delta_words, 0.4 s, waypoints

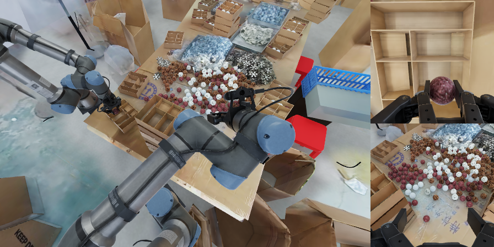R 143 521 361, -14 71 69, 98 0 20, 87. L -468 900 631, 1 100 0, -69 0 -72, 36. Camera 987, 0 86 51, 100 0 0

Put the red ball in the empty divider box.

R right 0 tipaway 0 open 1 L down 57 near 1 tipaway 0 close 36
